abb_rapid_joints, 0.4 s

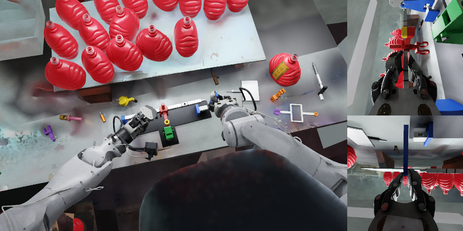R joints -62 -47 46 -113 126 -49 -52, 479 -206 144, 71 -2 -71, 2 100 -1, 12. L joints 31 -59 10 -64 108 38 19, 488 24 129, 49 -87 -6, -10 1 -99, 13. Camera 163 35 1042, 31 -8 -95, -26 -97 0
T_ROB_R: MoveAbsJ [-61.9,-47.1,46.4,-112.6,126.3,-48.7,-52.5], vmax, fine, tool0;
T_ROB_R: g_MoveTo 11.7;
T_ROB_L: MoveAbsJ [31.0,-59.3,10.2,-63.8,107.7,38.1,18.9], vmax, fine, tool0;
T_ROB_L: g_MoveTo 12.8;

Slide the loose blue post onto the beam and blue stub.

T_ROB_R: MoveAbsJ [-62.4,-47.5,46.4,-112.4,126.9,-47.1,-51.4], vmax, fine, tool0;
T_ROB_R: g_MoveTo 0.0;
T_ROB_L: MoveAbsJ [31.1,-59.3,10.1,-63.8,107.6,38.4,19.0], vmax, fine, tool0;
T_ROB_L: g_MoveTo 0.0;
